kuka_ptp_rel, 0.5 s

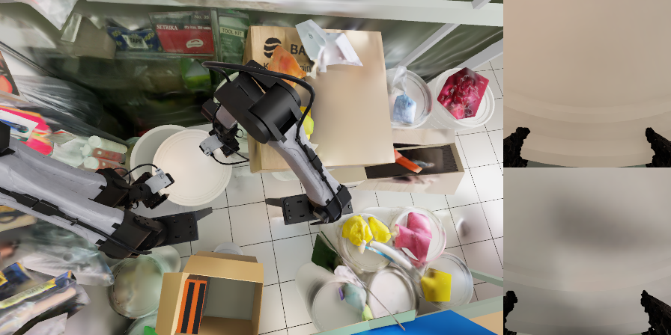R joints 38 150 75 -13 -13 -80, 278 33 -202, -10 20 -98, 89 46 0, 76. L joints 41 145 23 29 14 104, 142 293 -198, 15 -23 -96, -88 -48 -2, 75. Camera 57 1 564, 15 -10 -98, -15 -99 7

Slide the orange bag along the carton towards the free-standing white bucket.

R: PTP_REL {A1 -1.47, A2 -2.93, A3 0.62, A4 -4.34, A5 0.31, A6 -2.67}
R: GRIP(79.5)
L: PTP_REL {A1 6.35, A2 -7.78, A3 -0.19, A4 -8.72, A5 -0.35, A6 5.61}
L: GRIP(80.3)
